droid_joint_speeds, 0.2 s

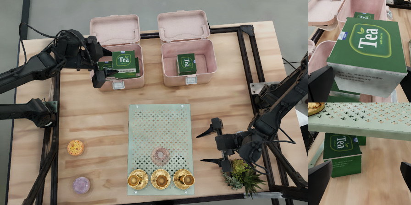R joints 48 80 30 12 38 25, -183 -154 126, -6 89 -46, 100 6 -1, 79. L joints 36 67 42 -12 23 14, 150 142 200, 13 -84 -53, -98 -18 3, 69. Camera -258 20 1020, 28 -1 -96, -9 -100 -1

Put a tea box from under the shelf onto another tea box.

[-0.11, 0.78, -0.18, 1.34, -0.44, -0.53, 0.00, 0.36, 0.51, 0.17, 0.33, 0.31, 0.22, 0.29]
